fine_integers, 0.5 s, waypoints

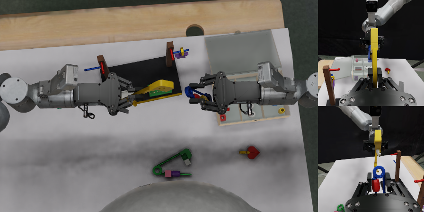R 334 -87 236, 7 100 0, 100 -7 -7, 26. L 343 38 241, -7 -100 1, -99 7 8, 8. Camera 133 11 1190, 19 -2 -98, -8 -100 0
33390,-8688,23577,-12904,-11253,-12042,2554,34305,3788,24147,11917,-11814,11072,797

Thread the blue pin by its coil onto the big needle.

33259,-6798,22350,-13596,-11618,-12792,0,34303,3724,24148,11913,-11815,11075,0
